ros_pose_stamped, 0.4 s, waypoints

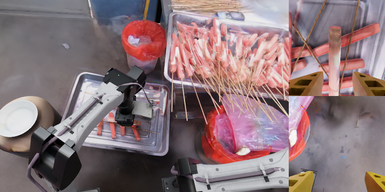R -25 -427 525, -15 -50 -85, -92 -24 30, 60. L 264 -12 336, -5 -9 -99, -98 21 3, 32. Camera -3 4 996, 47 -12 -87, -14 -99 6
right_pose: {position: {x: -0.0253, y: -0.4268, z: 0.5254}, orientation: {x: 0.782, y: -0.561, z: 0.089, w: 0.257}}
right_gripper: {position: 0.0595}
left_pose: {position: {x: 0.2644, y: -0.0119, z: 0.3359}, orientation: {x: 0.630, y: -0.775, z: 0.019, w: 0.050}}
left_gripper: {position: 0.0324}

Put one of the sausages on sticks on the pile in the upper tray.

right_pose: {position: {x: 0.0043, y: -0.3967, z: 0.5955}, orientation: {x: 0.729, y: -0.543, z: 0.227, w: 0.350}}
left_pose: {position: {x: 0.2686, y: -0.0182, z: 0.3388}, orientation: {x: 0.622, y: -0.781, z: 0.029, w: 0.046}}
left_gripper: {position: 0.0322}
